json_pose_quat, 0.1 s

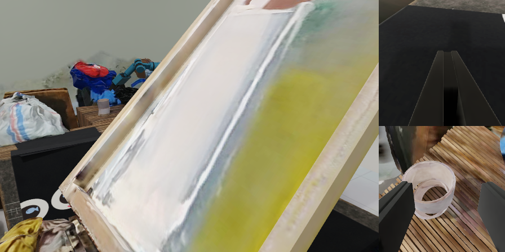R 647 -858 792, 63 -36 -69, -59 -79 -14, 46. L 504 1066 766, 74 52 -43, 57 -82 0, 0. Camera 940 1679 1394, -32 -88 -34, -94 34 0
{"right": {"position": [0.647, -0.858, 0.792], "rotation": [0.063, 0.863, -0.315, 0.391], "gripper": 0.046}, "left": {"position": [0.504, 1.066, 0.766], "rotation": [0.162, -0.805, -0.255, -0.511], "gripper": 0.000}}

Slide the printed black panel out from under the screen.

{"right": {"position": [0.648, -0.856, 0.791], "rotation": [0.061, 0.864, -0.313, 0.389], "gripper": 0.047}, "left": {"rotation": [0.160, -0.804, -0.255, -0.512]}}
